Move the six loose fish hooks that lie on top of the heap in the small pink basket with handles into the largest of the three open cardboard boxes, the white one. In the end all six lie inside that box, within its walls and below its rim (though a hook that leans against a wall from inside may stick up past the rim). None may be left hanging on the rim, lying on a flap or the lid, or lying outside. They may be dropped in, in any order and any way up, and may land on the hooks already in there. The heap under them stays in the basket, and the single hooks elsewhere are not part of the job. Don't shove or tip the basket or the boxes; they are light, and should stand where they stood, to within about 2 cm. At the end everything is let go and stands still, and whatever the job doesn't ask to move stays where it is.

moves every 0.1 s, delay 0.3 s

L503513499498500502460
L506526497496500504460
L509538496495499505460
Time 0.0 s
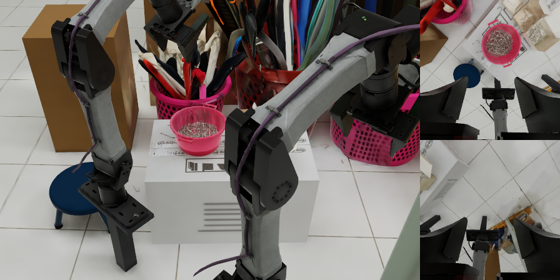C538 R575623412533587536574500433087 L481625505530588535573502431087

L512540496496499503465
L512535498499498502471
L512533500501498501488
L512532500502498500500
L512531500501498500500
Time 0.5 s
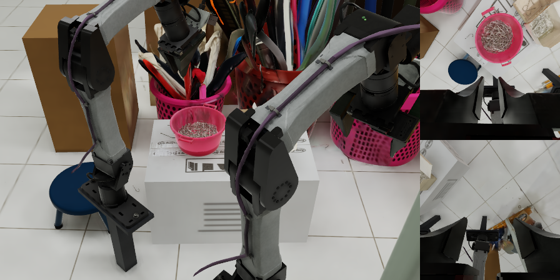C538 R575623412533587536574500433087 L483640502524594525572501431020

L511532501501498500500
L511534501501498501500
L510537501500498502500
L509538502499498502500
L508537503499498502500
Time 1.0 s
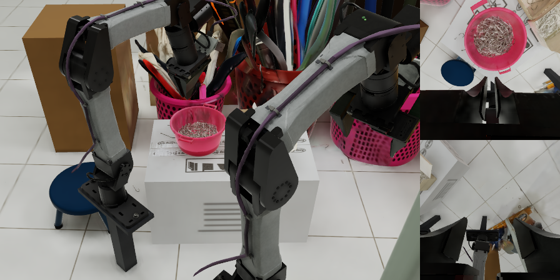C538 R575623412533587536574500433087 L486656501520596521572500431013

L507535503498498502500
L506529502
L506519503500499501500
L504516501499499502500
L503515501
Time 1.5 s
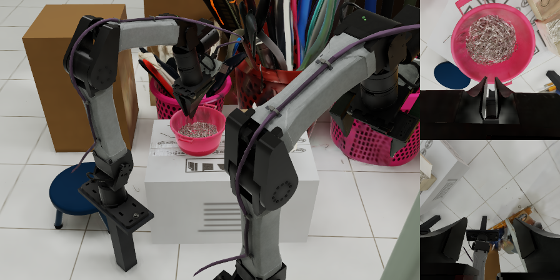C538 R575623412533587536574500433087 L488670500516597518573500432013

L501517499498499503500
L499516498498499504500
L500514498498500503500
L499513498498500503500
L499513497498500503500
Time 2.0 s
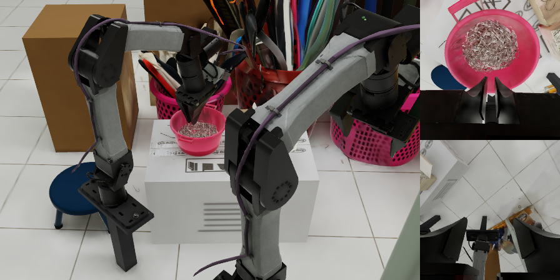C538 R575623412533587536574500433087 L490676501516597517573500432013

L499513497498500503500
L499510497498500503500
L499507497498500503500
L498505497498500503500
L498504497
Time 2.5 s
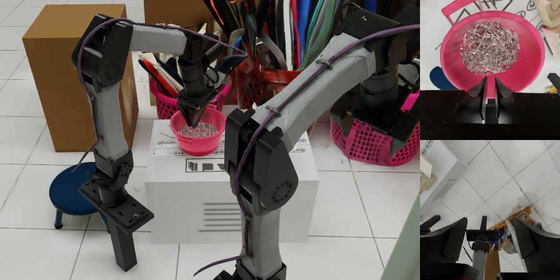C538 R575623412533587536574500433087 L490679501514598516573500432013

L498503497
L498503497
L498503497
L498502498
L498500498
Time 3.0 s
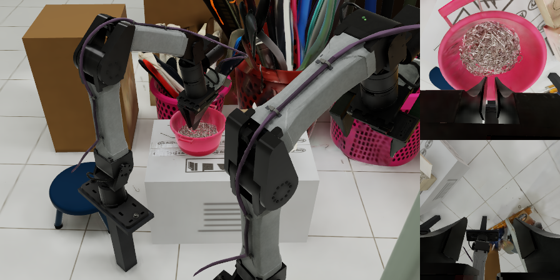C538 R575623412533587536574500433087 L490680501514598515573500432013

L499500499
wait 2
L504499497501506498508
L508499495501512496508
L515500491501518494505
L518501489501520493500
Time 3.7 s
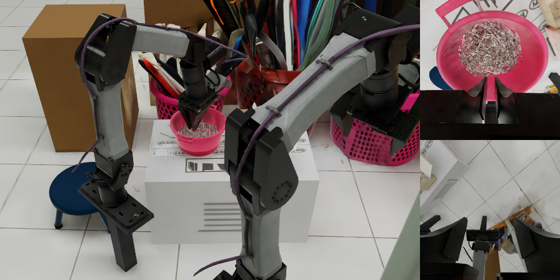C538 R575623412533587536574500433087 L490681500512598515573501432015

L519500490501518492500
L518502493501517491500
L515504495501515491500
L514505496500514491500
L514504496500514491500
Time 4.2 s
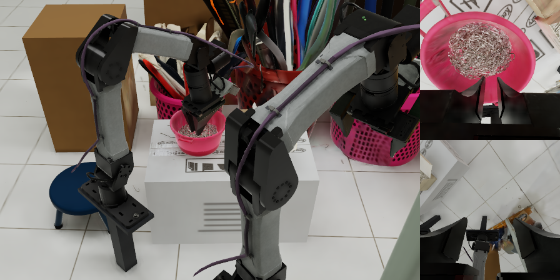C538 R575623412533587536574500433087 L493682497515598513562501421021

L514502497500512491500
L512504497500514490500
L511505497500517490500
L510504498500517490500
L510500500500513491500
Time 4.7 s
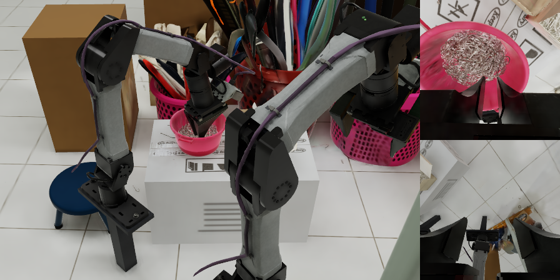C538 R575623412533587536574500433087 L495685496520597511552499414021

L510498500500509491500
L508497500500506492500
L507497499500505493500
L506497500500504494500
L506497500500503494500
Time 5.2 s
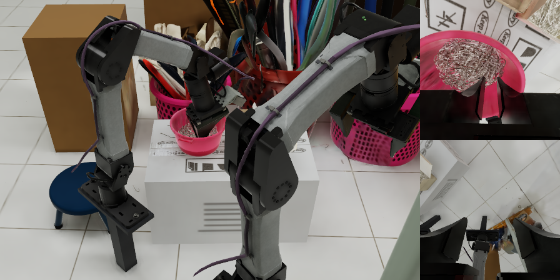C538 R575623412533587536574500433087 L496687495524597507540497408021

L505496500500502495500
L504496500500501496500
L503496501500501497500
L501497501
hold
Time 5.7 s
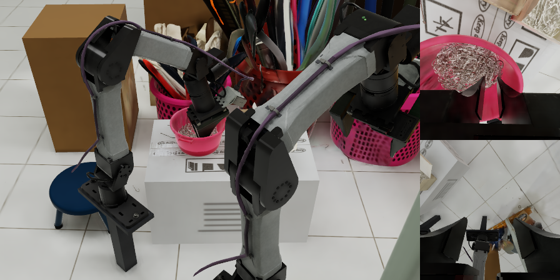C538 R575623412533587536574500433087 L497687495528596506537495407021

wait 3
L499504500499499501500
L499507501498499502500
L499509501498498503500
L499511501497498504500
L498514500496498504500
L498516499496499505500
L498516499496499505500
L498514499497499504500
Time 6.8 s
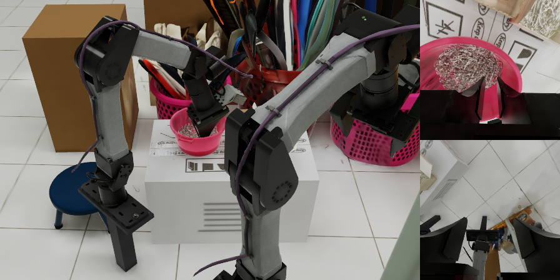C538 R575623412533587536574500433087 L498687495530595505536493407021

L499512500497499504500
L499510500498499503500
L498509500497499503500
L499509500498499503500
L499509500498499503500
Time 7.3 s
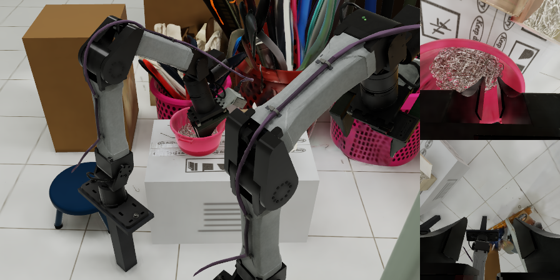C538 R575623412533587536574500433087 L497689495528596503536492407021

L499508500498499503500
L499507500498499503500
L498506500499499502500
L499506500
L498506500
L498506500
L498506500
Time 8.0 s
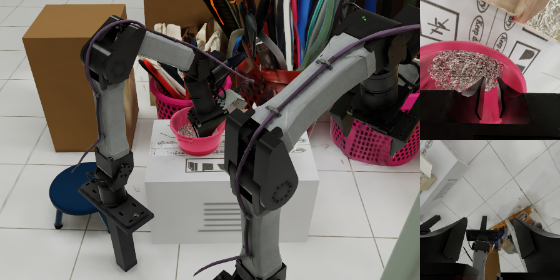C538 R575623412533587536574500433087 L497690495527596502537492407021

L498506500
L498506500
L498506500
L498506500
L499505500
L499505500499499502479
L499504500499499502479
L498506499499499502489
L497506496
L498500496500499502500
L498494496502499502500
L497482498504498503500
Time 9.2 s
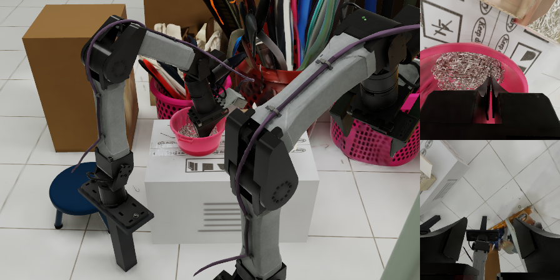C538 R575623412533587536574500433087 L498690496527596503537493407002

L497470500505497503500
L497457505507497503500
L496447510509497502500
L495455509508497502500
L493469503506498502500
L491482499503498503500
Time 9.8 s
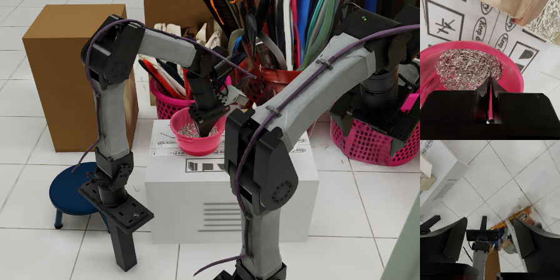C538 R575623412533587536574500433087 L498685497526597505538495408002

L492486498503499503500
L494486500504499502500
L496486501504499501500
L498486502504499500500
L500488502503499499500
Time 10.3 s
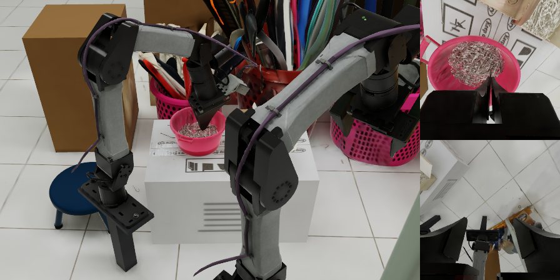C538 R575623412533587536574500433087 L498679498524597507539497408002

L500494501
hold
hold
hold
hold
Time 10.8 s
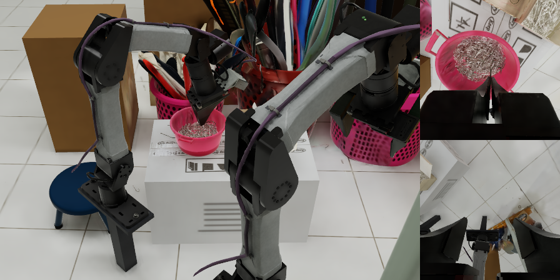C538 R575623412533587536574500433087 L497676498524596511540501409002

hold
L502488499500504500500
L503475499500508500500
L518463494500512500500
L530460487500515500500
L537477480498515502500
L537498478496513505500
L532512480495510507500
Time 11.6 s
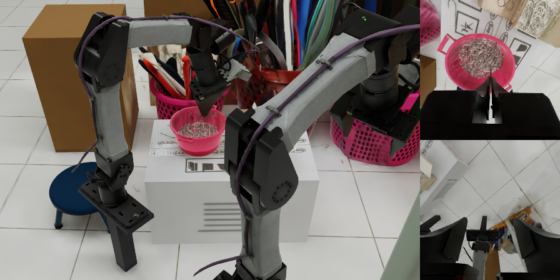C538 R575623412533587536574500433087 L501666499527595513536503407002

L533515483496508506500
L537512485497507503500
L537511487498506502500
L532523489498507502500
L526536491499507503500
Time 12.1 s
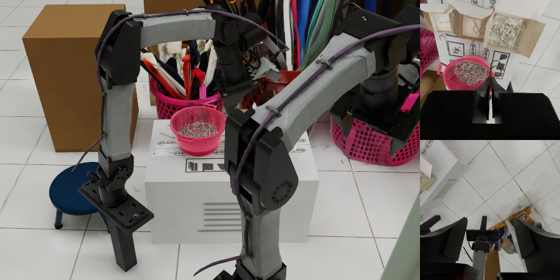C538 R575623412533587536574500433087 L517661490528596507518502402002

L521542494499507503500
L516548499499507502500
L511549502500507501500
L507546504500508501500
L507539504500508500500
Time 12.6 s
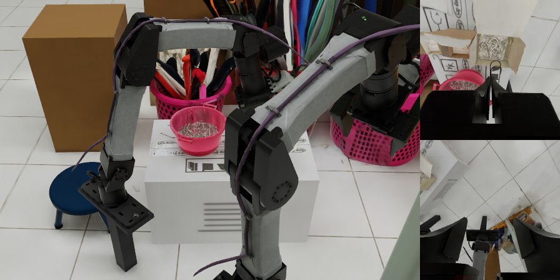C538 R575623412533587536574500433087 L527667485526596503509501400002

L508532504500507499500
L507529503500507499500
L506528502499507500500
L505528501498507500500
L503528500498507501500
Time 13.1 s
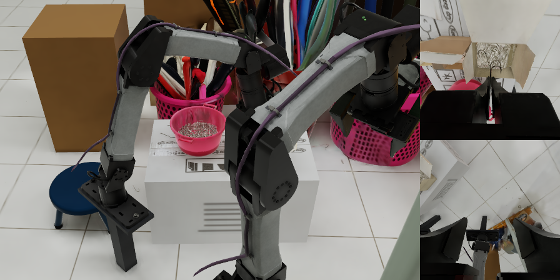C538 R575623412533587536574500433087 L528678485525597502503502400002

L502528499498507501500
L502527498497507501500
L503526498497506501500
L503524498497505501500
L502521497497504500500
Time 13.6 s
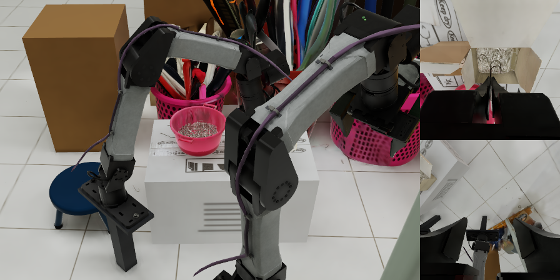C538 R575623412533587536574500433087 L529682486526597503498503400002

L501519497496504500500
L501518497496504501500
L502516497496503500500
L502516497496503500500
L501514497497502501500
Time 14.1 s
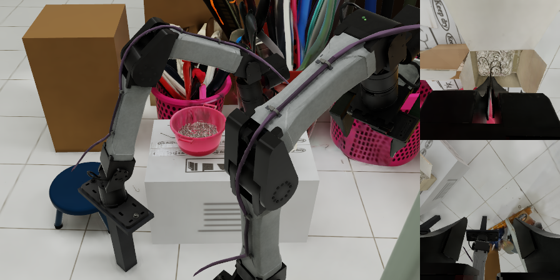C538 R575623412533587536574500433087 L529684486526597502496504400002

L500510498497502501500
L501504499
hold
hold
hold
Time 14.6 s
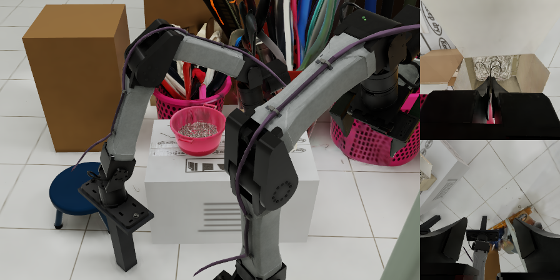C538 R575623412533587536574500433087 L529688485525597499493501400002

hold
L499490500501504500514
L499480500502508500513
L498462501502511500510
L497444502502513499500
L481436508502515499500
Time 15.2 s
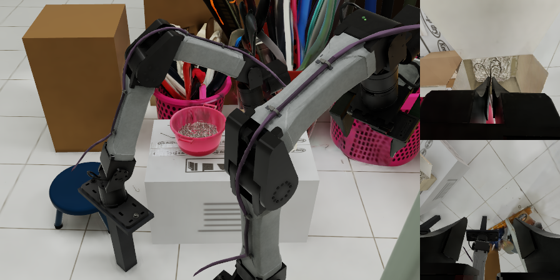C538 R575623412533587536574500433087 L530688485526597498490500400009

L460436511501515500500
L445451515500514501500
L444463515501513501500
L448475512501513500500
L460487503500511501500
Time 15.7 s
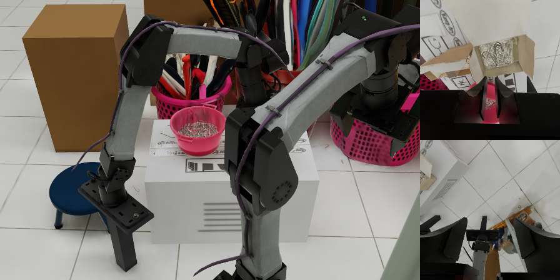C538 R575623412533587536574500433087 L526673489526596496476502403014

L460491503499511501500
L459491506500511500500
L452490509500511500500
L461488506501509500500
L464494504501510499500
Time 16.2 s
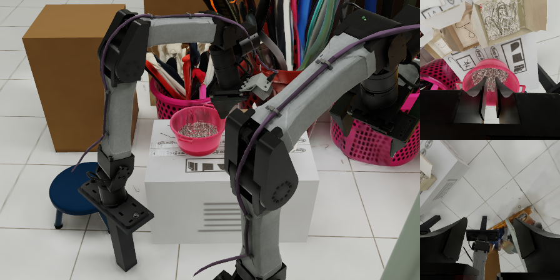C538 R575623412533587536574500433087 L512668496526596494466503406014

L464502503500511499500
L458508505500512500500
L468502506501509499500
L480508502502510498500
L490513499503511497500
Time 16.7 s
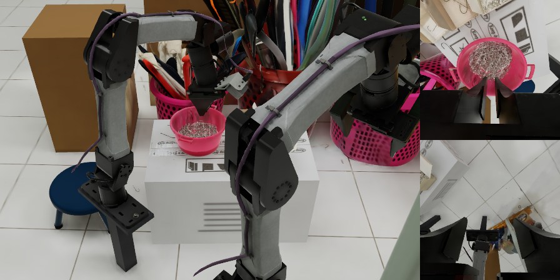C538 R575623412533587536574500433087 L496670501525596491456502410014

L492518498502510497500
L494515501503508496500
L497507505504505496500
L499505503504505496500
L501504502503505497500
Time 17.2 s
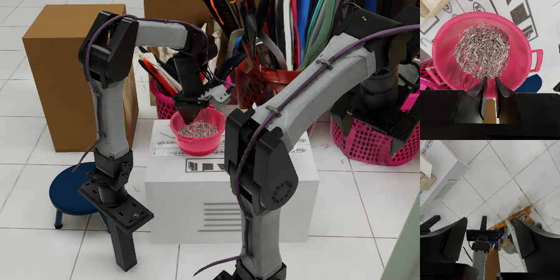C538 R575623412533587536574500433087 L488679502522597486447500415014

L499505500502505498500
L499504500502504498500
L499505499501504498500
L498506498501504499500
L498506499500504499500
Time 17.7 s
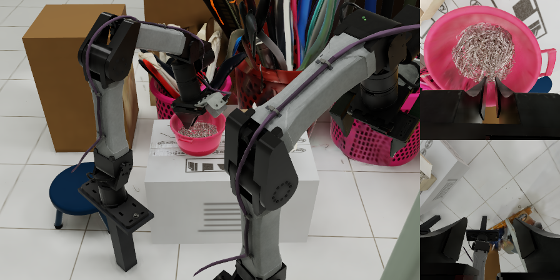C538 R575623412533587536574500433087 L488683504524596488442504419014

L498504498
L498502498
L498501497
L497501497
L497501496
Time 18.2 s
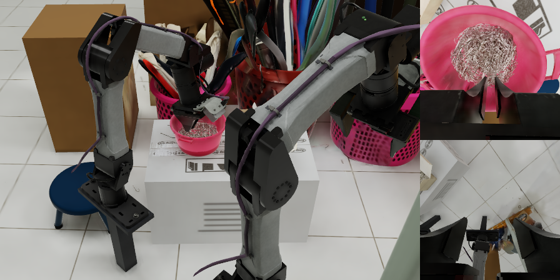C538 R575623412533587536574500433087 L488686504525596488438506422014

L497501496
L497501496
L497500497
L498500498
L498500498
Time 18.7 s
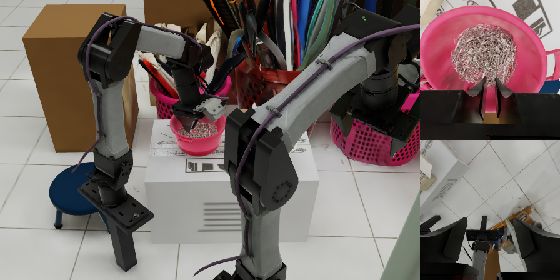C538 R575623412533587536574500433087 L488686504525596488438506422014

L498500498
L498500498
L498500498
L498500498
L499500498
L499500498
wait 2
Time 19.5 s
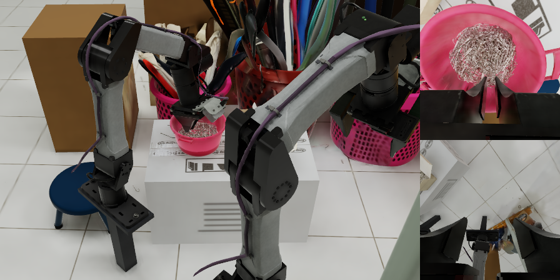C538 R575623412533587536574500433087 L488686504525596487438506422014

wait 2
L499503499499499501500
L499506498
L498508497498499502500
L498510497497499502500
L500510499497499502500
L500510499497499502500
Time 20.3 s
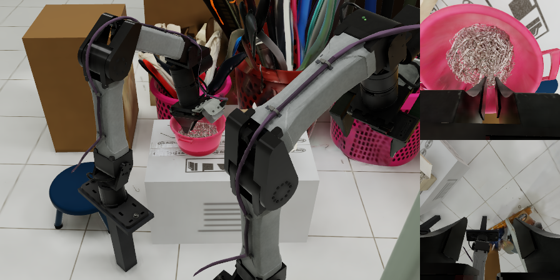C538 R575623412533587536574500433087 L487687503524596486438504422014

L500509499498499502500
L500506500
L500505500
L500505500
L500505500
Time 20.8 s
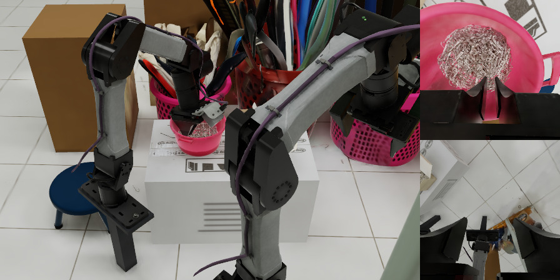C538 R575623412533587536574500433087 L486689502522596483438500422014

L500505500
L500505500
L501504500
L500504500
L500504501
L500503501
L500503500
L500503500
L500502501
L500502501
L500502501
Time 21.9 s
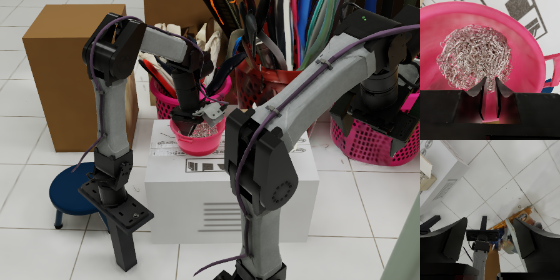C538 R575623412533587536574500433087 L486690502521596483438499421014

L500502500
L500502501
L500502501
L500502501
L500502501
L500502501500500500487
L500502501500500501487
L500503500500501501493
L500503500
L499503501
L499502501
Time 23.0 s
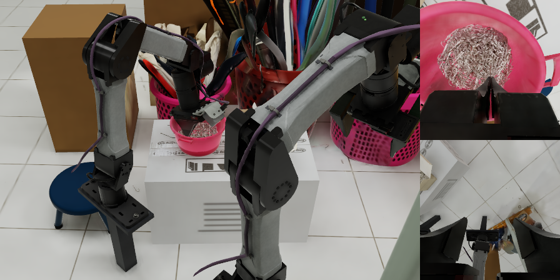C538 R575623412533587536574500433087 L486690502521596483439499421001

L499502501
L499502500
L499496501501501500500
L500490501
L502478501
L505465501
L515454502
L525449502
L520461498
L508476495
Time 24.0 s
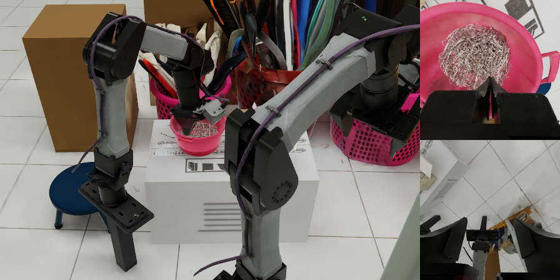C538 R575623412533587536574500433087 L487687502521596482439498420001

L498486494
L498487497
L500486499
L502487501502500498500
L502489502503500498500
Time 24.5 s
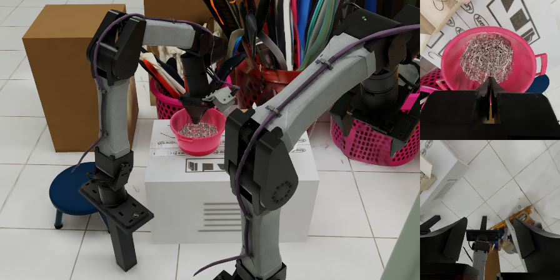C538 R575623412533587536574500433087 L492679502521596482439498421001

L501492501503500498500
L501493501503501498500
L501493501503501498500
L501495501
L501498501
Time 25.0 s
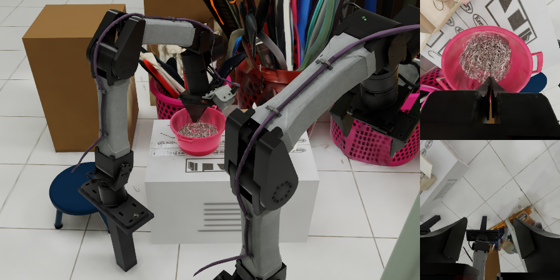C538 R575623412533587536574500433087 L492677502520596482439498421001

hold
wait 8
L501488501500493500500
L502475501500486500500
L515463494500480500500
L525458484499477501500
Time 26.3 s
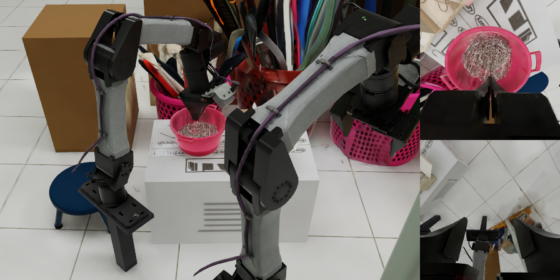C538 R575623412533587536574500433087 L493675502522596483439500421001

L532471475497476502500
L532486472496476503500
L527499476496476504500
L529504481496476504500
L535505485498476503500
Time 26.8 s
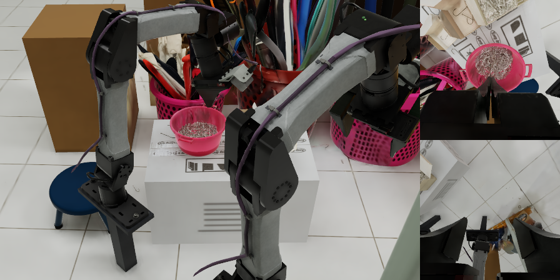C538 R575623412533587536574500433087 L504662499528596491454505411001

L538507489499477502500
L540511488499477502500
L542512489500477501500
L541513491500478501500
L536525494500478500500
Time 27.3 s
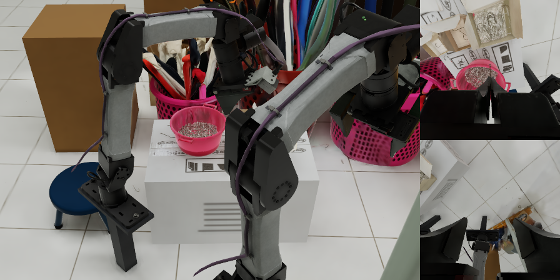C538 R575623412533587536574500433087 L515661488526596493473500404001

L530536498500477500500
L524542501501478500500
L517548503501479501500
L512548505501481501500
L510543507501483500500
